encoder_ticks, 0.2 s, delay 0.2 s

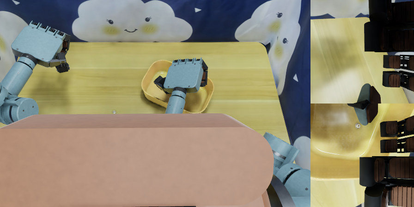R joints 137 -111 -149 -50 -58 75 60, 478 -135 68, -2 -33 -94, -78 60 -19, 20, tips -72 -79 103, -72 -106 109, -50 -118 108, -14 -82 62, 5 -92 52. L joints -31 106 -117 120 -13 -88 31, 508 274 167, 2 15 -99, 100 9 4, 21, tips -72 82 101, -70 109 105, -48 122 106, -12 82 60, 8 91 52. Camera 8 -14 846, 44 -2 -90, -1 -100 1
3607,781,348,1474,1389,2899,2725,20,-72,-79,103,-72,-106,109,-50,-118,108,-14,-82,62,5,-92,52,1692,3252,717,3419,1898,1052,2396,21,-72,82,101,-70,109,105,-48,122,106,-12,82,60,8,91,52

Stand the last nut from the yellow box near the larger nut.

3599,765,349,1532,1370,2881,2769,22,-72,-79,103,-72,-106,109,-50,-118,108,-14,-81,62,5,-92,52,1692,3252,717,3419,1898,1052,2396,21,-72,82,100,-70,109,105,-48,122,106,-12,82,60,8,91,52
